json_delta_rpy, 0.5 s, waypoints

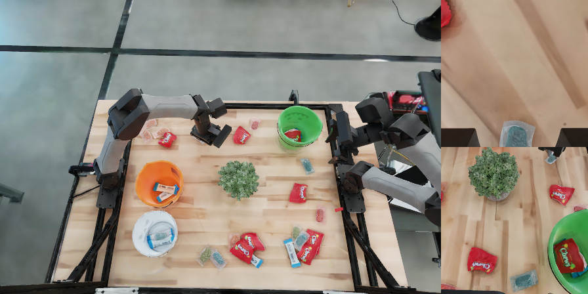R 65 -330 208, 2 67 -74, 100 -2 1, 74. L 214 129 14, -6 -10 -99, -85 53 -1, 23. Camera -305 24 1045, 41 1 -91, 2 -100 -1

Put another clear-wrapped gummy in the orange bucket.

{"right": {"position": {"x": 0.0, "y": 0.1, "z": 0.1}}, "left": {"position": {"x": 1.2, "y": -16.1, "z": 57.1}, "rotation": {"roll": -7.7, "pitch": -3.3, "yaw": -0.5}, "grip": 0.25}}
